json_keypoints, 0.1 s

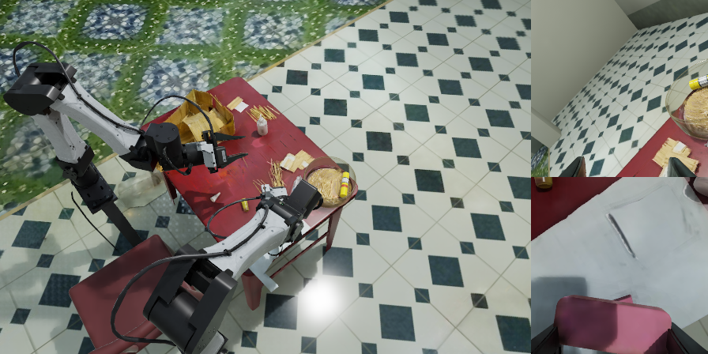R 299 -188 77, 16 35 -92, 86 -51 -4, 53. L 345 -5 203, 91 -41 -7, -36 -68 -64, 40. Camera 46 -456 909, 34 41 -84, 77 -64 0
{"right": {"points": [280.2, -229.9, 187.9, 267.5, -169.4, 78.7, 330.8, -206.5, 75.4]}, "left": {"points": [236.3, 45.0, 210.5, 334.5, -25.1, 183.2, 356.0, 15.8, 222.1]}}

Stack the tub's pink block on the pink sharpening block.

{"right": {"points": [269.4, -229.1, 183.2, 259.5, -162.9, 78.9, 318.0, -183.8, 78.6]}, "left": {"points": [236.5, 45.2, 210.6, 334.6, -25.2, 183.1, 356.3, 16.1, 222.4]}}
